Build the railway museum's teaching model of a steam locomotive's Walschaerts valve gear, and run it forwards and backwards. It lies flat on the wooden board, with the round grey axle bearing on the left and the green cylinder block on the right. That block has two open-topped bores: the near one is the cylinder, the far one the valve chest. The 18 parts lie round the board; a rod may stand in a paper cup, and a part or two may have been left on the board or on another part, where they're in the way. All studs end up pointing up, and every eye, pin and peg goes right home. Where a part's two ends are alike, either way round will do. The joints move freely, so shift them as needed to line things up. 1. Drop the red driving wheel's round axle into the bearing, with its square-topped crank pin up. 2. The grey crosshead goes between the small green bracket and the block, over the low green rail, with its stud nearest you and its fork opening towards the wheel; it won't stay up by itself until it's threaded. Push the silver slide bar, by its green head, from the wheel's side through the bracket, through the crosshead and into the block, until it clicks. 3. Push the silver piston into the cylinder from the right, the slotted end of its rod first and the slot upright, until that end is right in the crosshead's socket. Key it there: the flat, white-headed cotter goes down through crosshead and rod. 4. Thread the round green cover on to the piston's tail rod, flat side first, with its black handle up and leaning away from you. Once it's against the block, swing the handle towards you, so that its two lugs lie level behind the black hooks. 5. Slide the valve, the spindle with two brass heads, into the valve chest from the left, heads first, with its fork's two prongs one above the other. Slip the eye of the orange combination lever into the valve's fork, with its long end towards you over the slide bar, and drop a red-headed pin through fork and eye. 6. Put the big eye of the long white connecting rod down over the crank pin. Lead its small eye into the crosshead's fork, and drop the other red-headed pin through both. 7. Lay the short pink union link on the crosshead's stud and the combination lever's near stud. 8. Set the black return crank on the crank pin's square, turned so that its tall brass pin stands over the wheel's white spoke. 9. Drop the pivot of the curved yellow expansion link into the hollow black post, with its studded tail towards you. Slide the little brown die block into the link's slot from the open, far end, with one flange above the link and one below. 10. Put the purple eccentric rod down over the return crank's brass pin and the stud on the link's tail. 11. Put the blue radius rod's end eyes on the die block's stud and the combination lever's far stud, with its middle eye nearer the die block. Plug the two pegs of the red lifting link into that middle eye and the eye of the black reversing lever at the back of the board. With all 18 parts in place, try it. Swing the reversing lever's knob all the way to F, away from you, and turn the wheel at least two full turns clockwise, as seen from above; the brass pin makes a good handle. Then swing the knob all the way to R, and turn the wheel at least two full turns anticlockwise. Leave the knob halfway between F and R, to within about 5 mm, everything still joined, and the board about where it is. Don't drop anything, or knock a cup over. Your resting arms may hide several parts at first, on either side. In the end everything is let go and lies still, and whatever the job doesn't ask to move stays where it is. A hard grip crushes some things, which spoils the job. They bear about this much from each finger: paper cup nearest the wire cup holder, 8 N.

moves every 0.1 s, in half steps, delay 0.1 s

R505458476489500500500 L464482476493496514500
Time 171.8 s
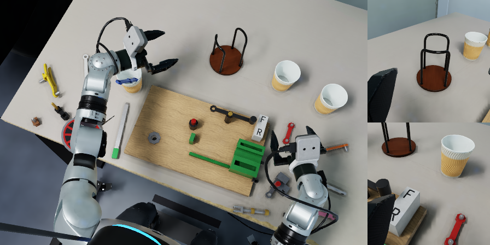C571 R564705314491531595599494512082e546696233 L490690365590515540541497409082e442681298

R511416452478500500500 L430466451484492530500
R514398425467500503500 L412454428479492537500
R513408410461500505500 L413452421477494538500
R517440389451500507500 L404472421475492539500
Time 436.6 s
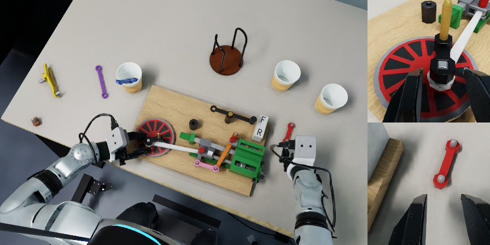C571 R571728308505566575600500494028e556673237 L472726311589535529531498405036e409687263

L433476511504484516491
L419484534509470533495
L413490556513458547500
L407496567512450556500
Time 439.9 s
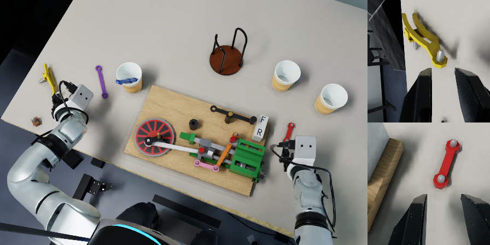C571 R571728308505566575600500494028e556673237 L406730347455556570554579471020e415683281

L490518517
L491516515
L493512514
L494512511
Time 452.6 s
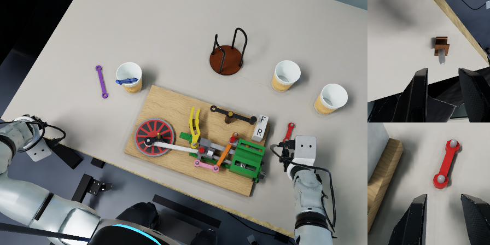C571 R571728308505566575600500494028e556673237 L393724325475587543413499451027e410649275

L497496503
hold
hold
hold
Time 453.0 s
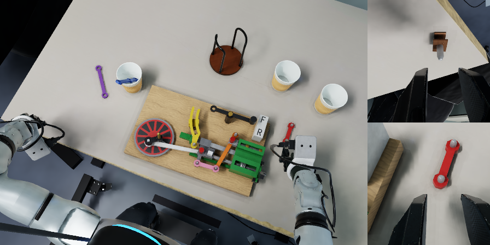C571 R571728308505566575600500494028e556673237 L392725326475587543413499451026e410651276

L494516507499500498493
L490528513499498498493
L487530516
L491514515
L492512512
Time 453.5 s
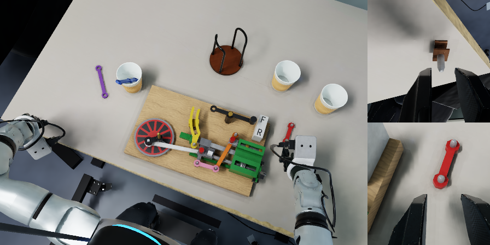C571 R571728308505566575600500494028e556673237 L391729328476587543413500450021e409655276

L494512511
L496516510
L496512510
L498510510
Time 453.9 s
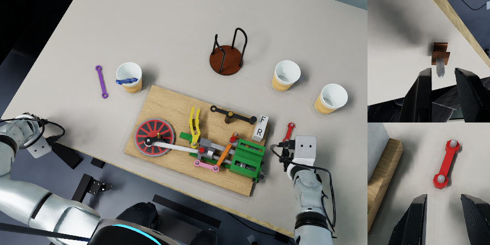C571 R571728308505566575600500494028e556673237 L390732329475587543413500450021e408659276

L498508510
L498510510
L499510507
L500506506502500499494
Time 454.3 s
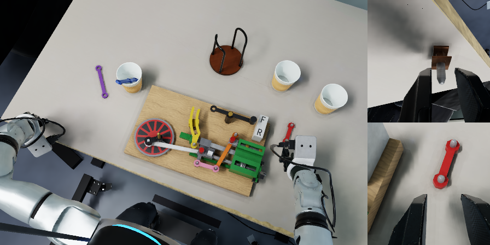C571 R571728308505566575600500494028e556673237 L389734330475587543413500450019e408661277

L502502504502500499494
L504500505
L504500505
L504500505
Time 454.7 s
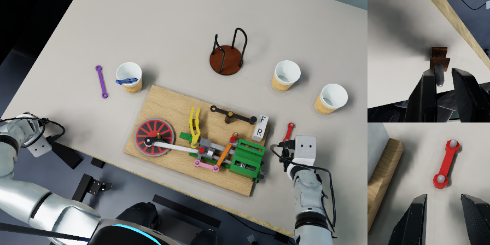C571 R571728308505566575600500494028e556673237 L389734330475587543413500450015e408662277

L504500505
L503500503502502499484
L503500501500502500484
L503500501500502500493
L502502499500500500493
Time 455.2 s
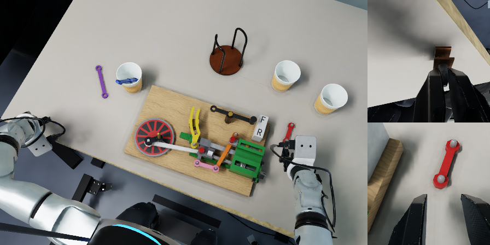C571 R571728308505566575600500494028e556673237 L389734331475587543413500451007e408662277

L502502499500500500493
hold
hold
hold
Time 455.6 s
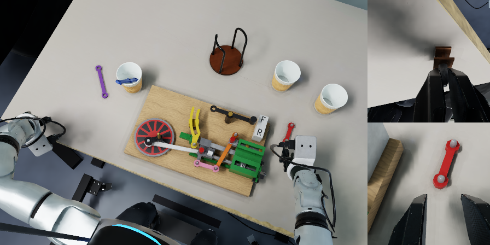C571 R571728308505566575600500494028e556673237 L389733331475586544413500451007e408660277

hold
L499482498
L500462500
L502432510
L503412523
L518396532498502496493
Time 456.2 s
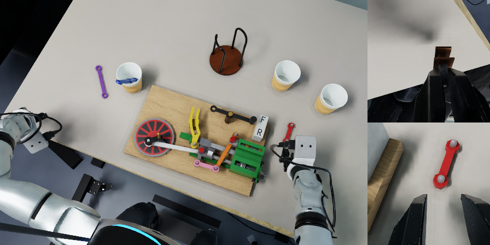C571 R571728308505566575600500494028e556673237 L389721334475586544413499451007e409655276

L528390536498504496493
L550416527499510498493
L563446515497514499493
L574462512498518501493
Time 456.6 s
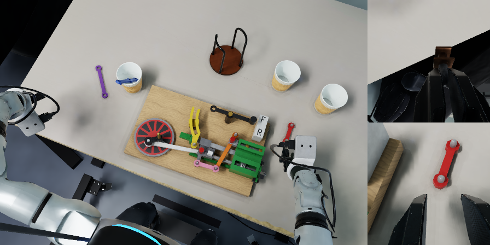C571 R571728308505566575600500494028e556673237 L397708338478587544410499457007e410650276

L561476511501514497493
L560480510502514499493
L569482510502516499493
L586480514503520497493
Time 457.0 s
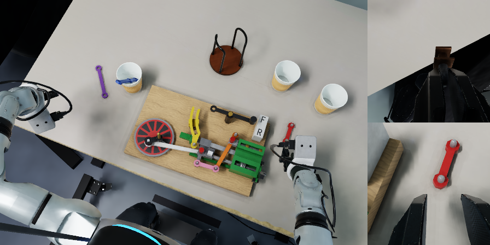C571 R571728308505566575600500494028e556673237 L407705339481587545407498464007e411649276

L565486510503514497493
L566490507501514497493
L575490508501516497493
L590488513503520497493
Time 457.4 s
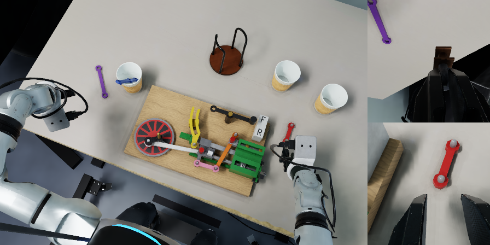C571 R571728308505566575600500494028e556673237 L421704341487587547404500474007e411653278

L562488509502516499493
L562490509502516499493
L568492508503516501493
L586492510502520499493
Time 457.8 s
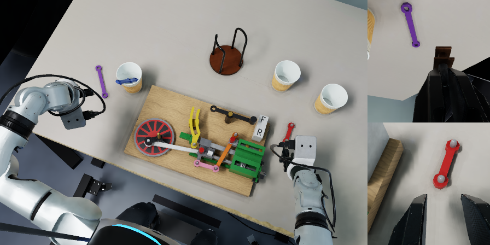C571 R571728308505566575600500494028e556673237 L431704342492587548402501481007e411658282

L559492506503514501493
L555496503501514502493
L565496505501516502493
L586494510502522499493
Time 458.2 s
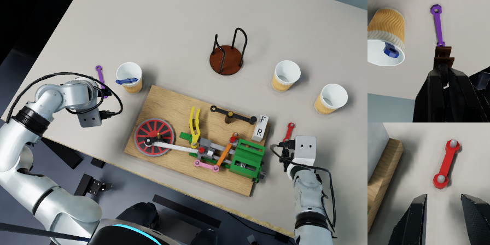C571 R571728308505566575600500494028e556673237 L443703343497587549400501491007e415664287

L557496507503516501493
L554498506501514502493
L566496507503516501493
L586492510502520499493
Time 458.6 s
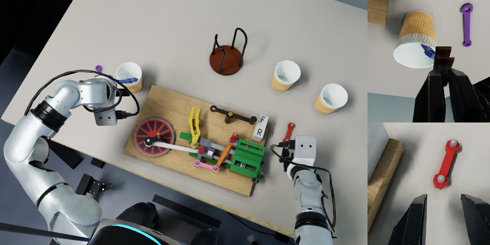C571 R571728308505566575600500494028e556673237 L457704344502587549400501502007e421667293

L556494505503514501493
L557494507503514501493
L568494507503518501493
L588492509502522499493
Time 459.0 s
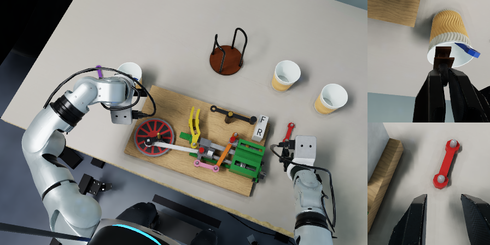C571 R571728308505566575600500494028e556673237 L467704345506587548401501510007e428669297

L557492507503514501493
L560494508503514501493
L571494509504518498493
L590494508504522498493
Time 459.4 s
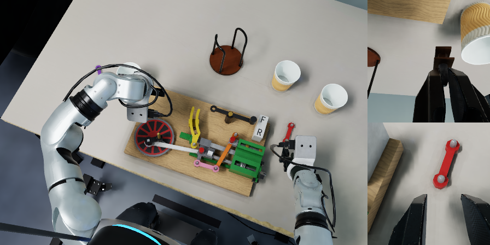C571 R571728308505566575600500494028e556673237 L479705346510588547402501519007e437669300

L560494508503516501493
L560496508503516501493
L570498508502518499493
L589498506504522498493
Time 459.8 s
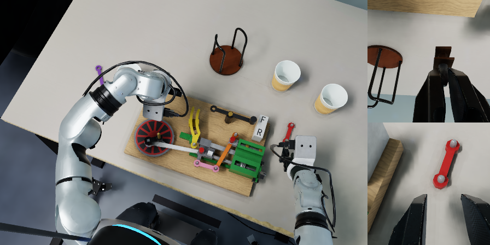C571 R571728308505566575600500494028e556673237 L492706347515588545404501530007e448668302

L558496509504514500493
L554506504504514500493
L564516497504516500493
L578520494504520498493
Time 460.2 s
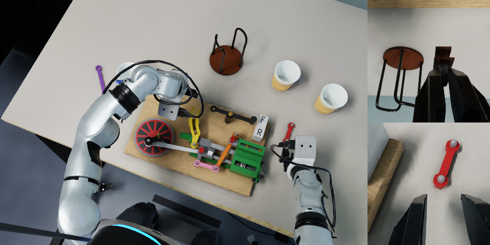C571 R571728308505566575600500494028e556673237 L501709347518588544407501537007e456667302

L552508500506512500493
L527512497506506500493
L517516489506506500493
L520518481504508498493
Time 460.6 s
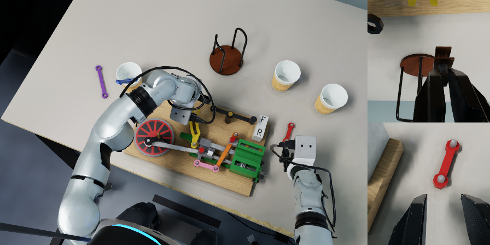C571 R571728308505566575600500494028e556673237 L507715346520588543408501540007e462668301

L520512485506506498493
L519506488506506498493
L519502488506506498493
L518498490506506500493
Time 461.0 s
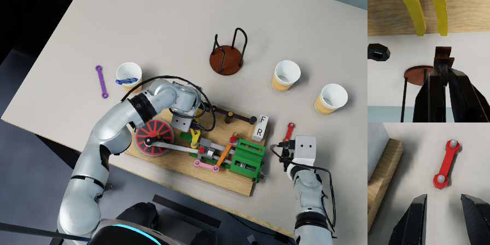C571 R571728308505566575600500494028e556673237 L507719343520588543409501541007e460672301

L518498492504504498493
L516500491504504498493
L517502489504506498493
L516496491504506498493
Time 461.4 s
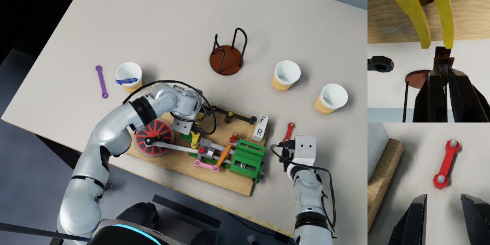C571 R571728308505566575600500494028e556673237 L507722342520588543409501540007e460674301

L516490498506506498493
L516488498504506498493
L516488498504506498493
L516486498504506498493
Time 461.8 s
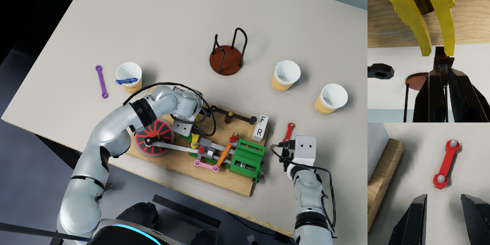C571 R571728308505566575600500494028e556673237 L508722342520588544409500540007e460674300

L516484498504506498493
L514488496
L510492498
L506496498
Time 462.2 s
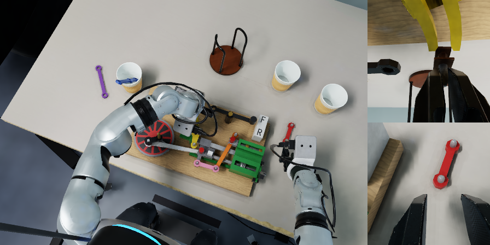C571 R571728308505566575600500494028e556673237 L509721341521587544409500542007e460674300

hold
hold
hold
hold
